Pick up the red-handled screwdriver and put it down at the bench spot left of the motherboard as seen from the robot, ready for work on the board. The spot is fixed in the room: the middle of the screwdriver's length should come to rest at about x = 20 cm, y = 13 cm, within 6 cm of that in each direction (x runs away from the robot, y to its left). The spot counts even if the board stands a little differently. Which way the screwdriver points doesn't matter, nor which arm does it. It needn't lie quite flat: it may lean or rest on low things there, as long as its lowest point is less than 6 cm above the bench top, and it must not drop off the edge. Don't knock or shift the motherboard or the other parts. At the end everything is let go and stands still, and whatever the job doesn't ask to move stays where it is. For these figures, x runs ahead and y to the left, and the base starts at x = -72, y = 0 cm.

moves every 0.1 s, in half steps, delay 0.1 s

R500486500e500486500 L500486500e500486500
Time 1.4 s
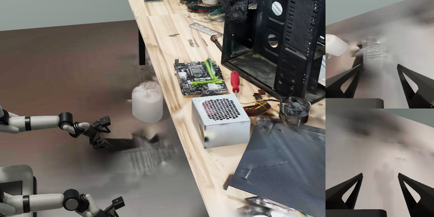C535 R464903610574567500520478405089e348847599 L441898748573564526515522404089e326847717

R502470500e500472500 L496478501e498474500
R502458502e500460500 L496466501e498462500
R500456502e500456500 L496460499e498458500
R500454500e498456500 L496460499e498456500
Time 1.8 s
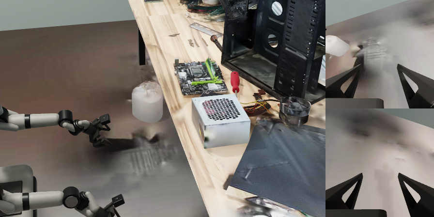C535 R464898610574567500520478405089e348842599 L441893748573564526515522404089e326842717

R500454498e500456500 L498458502e498456500
R502454500e500456500 L498458502e498456498
R502454500e500456500 L496460501e498456498
R500454500e500456500 L496460499e498456500
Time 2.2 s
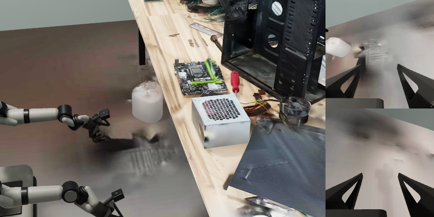C535 R464892610574567500520478405089e348836599 L441887748573564526515522404089e326836717

R500454500e498456500 L498458500e498456500
R500454500e500456500 L498458502e498456500
R502454500e500456500 L496460501e498456500
R502452500e500454500 L496460499e498456500
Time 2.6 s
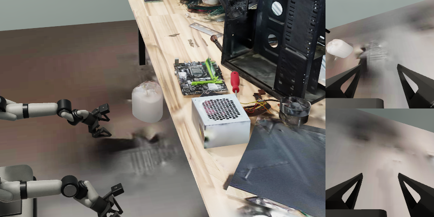C535 R464885610574567500520478405089e348829599 L441880748573564526515522404089e326829717

R500452500e500454500 L498458500e498456500
R500454500e500456500 L498458502e498456500
R502454500e500456500 L496460501e498456500
R502454500e500454500 L496460501e498456500
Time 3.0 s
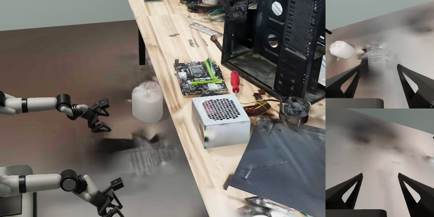C535 R464878610574567500520478405089e348822599 L441873748573564526515522404089e326822717

R502452500e500454500 L496460501e498456498
R500454500e500456500 L496460501e498456498
R500456500e498456500 L498460500e498456500
R500454500e500456500 L498458500e498456500
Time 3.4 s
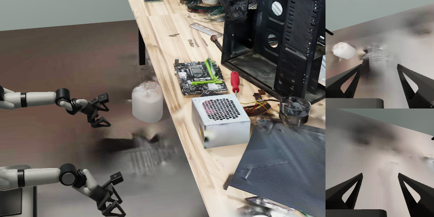C535 R464870610574567500520478405089e348814599 L441865748573564526515522404089e326814717

R500454500e500456500 L496460501e498456500
R502452500e500456500 L496460501e498456500
R502452500e500456500 L496460499e498456500
R502452500e500456500 L496460499e498456500
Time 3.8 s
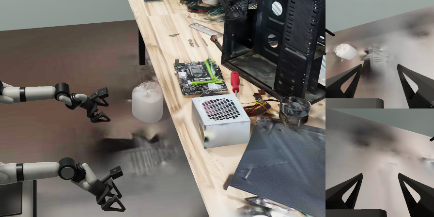C535 R464864610574567500520478405089e348808599 L441859748573564526515522404089e326808717

R502454500e500456500 L496458501e498456500
R502452500e500456500 L498458502e498456500
R500454500e500456500 L498458502e498456500
R500454500e500454500 L498458502e498456500
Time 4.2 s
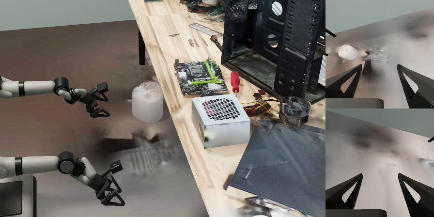C535 R464857610574567500520478405089e348801599 L441852748573564526515522404089e326801717

R500454500e500454500 L496458501e498456498
R500454500e500454500 L496460499e498456498
R502454500e500456500 L498458500e498456500
R502454500e500456500 L498458502e500456500
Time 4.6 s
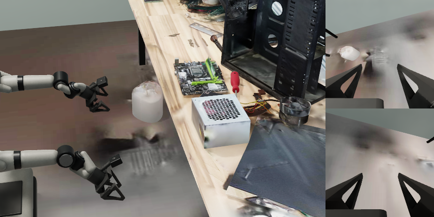C535 R464850610574567500520478405089e348794599 L441845748573564526515522404089e326794717

R500454500e500456500 L496460501e498456500
R500454500e500456500 L496460499e498456500
R500454500e500456500 L498458500e498456500
R500454500e500456500 L498458502e498456500
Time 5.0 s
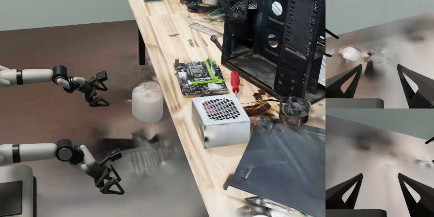C535 R464843610574567500520478405089e348787599 L441838748573564526515522404089e326787717

R500454500e500456500 L496458501e498456500
R502454500e500454500 L496460499e498456500
R502454500e500454500 L498458500e498456498
R500454500e500456500 L498458502e498456500
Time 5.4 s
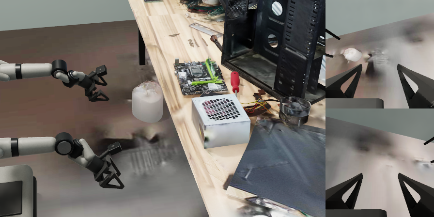C535 R464836610574567500520478405089e348780599 L441831748573564526515522404089e326780717

R500456500e500456500 L498458500e498456500
R500456500e500458500 L496462501e498458500
R500470500e500472500 L496476501e498472500
R500484500e500484500 L496488501e498486500
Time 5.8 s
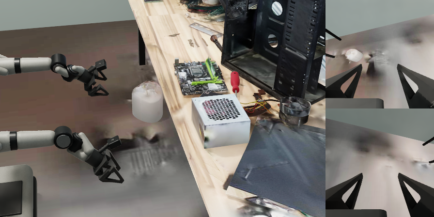C535 R464829610574567500520478405089e348774599 L441825748573564526515522404089e326774717

R502492500e500494500 L498498502e498496500
R500496500e500496500 Le498498500
R500496500e500498500 L496502499e498498500
L496504501
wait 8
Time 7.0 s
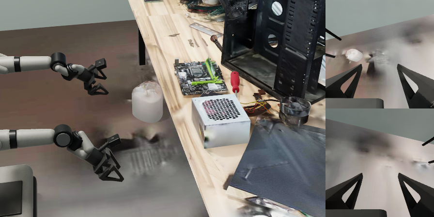C535 R464828610574567500520477405089e348772599 L441824748572564526515522404089e326773717

hold
R501470494502492500464
R500446488504484501464
R499416473504476501478
R499402463504472503500
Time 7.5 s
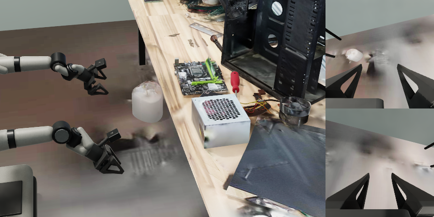C535 R465820610575566507527480406053e347771594 L441824748572564526515522404089e326773717

R499388463504468501500
R496390467506466503500
R496384467506464501500
R497386465504464503500
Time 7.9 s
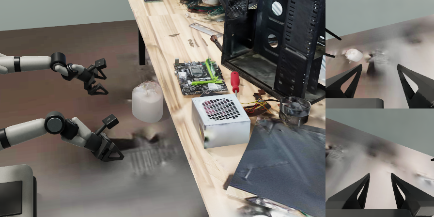C535 R465799604570566527548484414053e347763578 L441824748572564526515522404089e326773717

R498380467504466501500
R500378469506466501500
R499380471506464501500
R502378470504464501500
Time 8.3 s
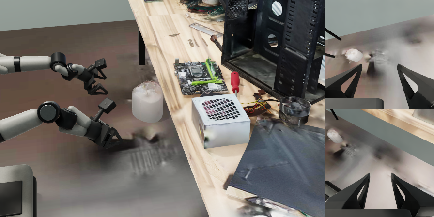C535 R464776598560565546568489427053e349750566 L441824748572564526515522404089e326773717

R501380464504466501500
R500378465506466501500
R500386467506470499500
R502392470506474499500
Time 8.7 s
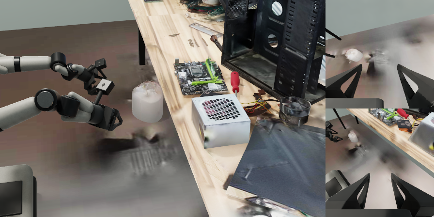C535 R464754592546563562584492446053e353736559 L441824748572564526515522404089e326773717

R502416480504480499500
R501436486502484500500
R496470497502490502500
R499490496
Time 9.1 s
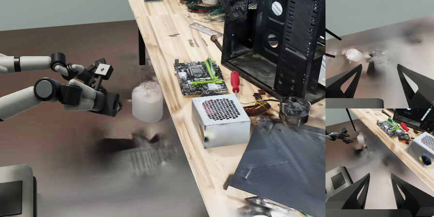C535 R464739588538562569590492457053e357727557 L441824748572564526515522404089e326773717

hold
hold
hold
hold
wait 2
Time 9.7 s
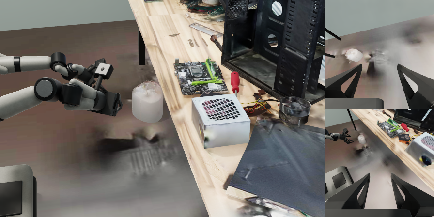C535 R464738588538562569590493457053e357726557 L441824748572564526515522404089e326773717

hold
B505499503
B510498506
B515497508
B518496509
B519495510
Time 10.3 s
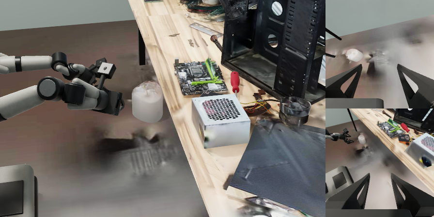C535 R467738590537561570591493458053e361726558 L443824749572564527516522404089e328773718

B519495510
B519495510
B519495510
B519495510
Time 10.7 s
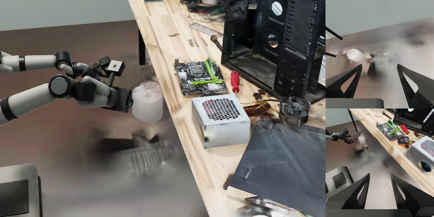C535 R473738593535561571591493460053e367726559 L445824752572564528518522404089e331773718

B519495510
B519496510
B519496510
B519496510
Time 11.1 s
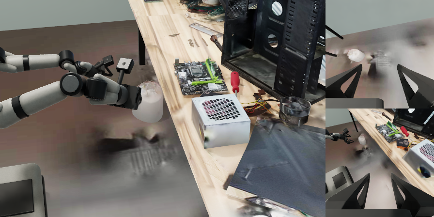C535 R479738597534561571592493462053e374726560 L448824755571564530520522405089e335773719

B519495510
B519495510
B519495510
B519495510
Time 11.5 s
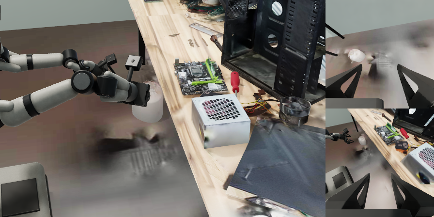C535 R485738600532561572593493464053e381726562 L451824758570564531522522405089e339773719

B519495510
B519495510
B519495510
B519495510
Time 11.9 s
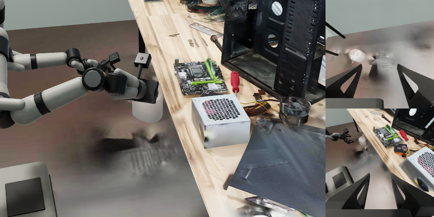C535 R491738604531561573594493466053e388726564 L454824761570564533524522406089e342773720

B519495510
B519495510
B519495510
B519495510
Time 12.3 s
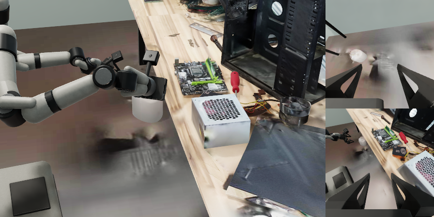C535 R498738609529561573595493468053e396726566 L457824764569564535526522406089e346773721

B519495510
B519495510
B519495510
B519495510
